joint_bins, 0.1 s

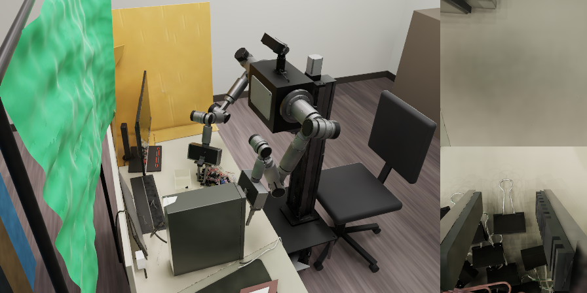R joints 139 -107 -123 -68 18 97 -5, 396 22 40, 23 25 -94, 74 -67 0, 27. L joints -107 -100 102 -141 18 143 1, 335 401 129, 27 1 -96, 2 -100 -1, 92. Camera 822 1475 1274, -28 -78 -56, -94 34 0

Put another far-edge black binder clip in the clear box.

128 128 127 130 128 126 128 73 128 128 128 128 128 128 128 255
